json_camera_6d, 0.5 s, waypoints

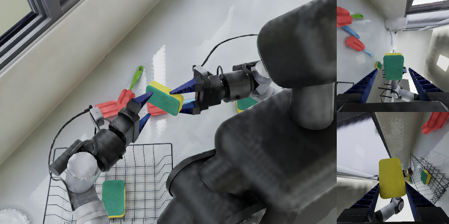R 11 -32 1001, -97 17 -18, -2 67 74, 66. L -56 -20 984, 51 -63 59, 11 -63 -77, 93. Camera 1070, 0 -52 -85
{"right": {"position": [0.011, -0.032, 1.001], "rotation": [-0.246, -0.718, 0.651, -0.018, 0.675, 0.738], "gripper": 0.066}, "left": {"position": [-0.056, -0.020, 0.984], "rotation": [-0.856, -0.456, 0.245, 0.112, -0.625, -0.772], "gripper": 0.093}}

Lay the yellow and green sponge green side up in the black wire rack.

{"right": {"position": [0.011, -0.032, 1.001], "rotation": [-0.247, -0.719, 0.650, -0.018, 0.674, 0.738], "gripper": 0.030}, "left": {"position": [-0.029, -0.049, 1.008], "rotation": [-0.853, -0.461, 0.243, 0.113, -0.619, -0.778], "gripper": 0.053}}
